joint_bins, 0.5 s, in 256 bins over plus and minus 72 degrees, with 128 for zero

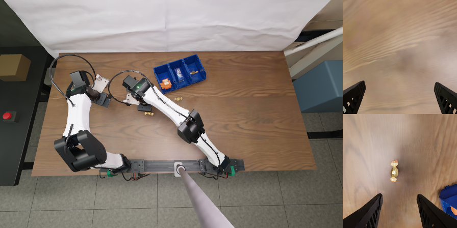R joints 51 140 138 -81 -1 -35, 315 136 125, 7 10 -99, 100 -8 6, 50. L joints 19 95 73 -44 0 45, 364 385 152, 38 15 -91, -35 -89 -29, 93. Camera 24 -4 913, 29 1 -96, -1 -100 -1

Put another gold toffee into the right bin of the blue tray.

130 134 121 135 134 130 133 128 128 128 128 128 128 255
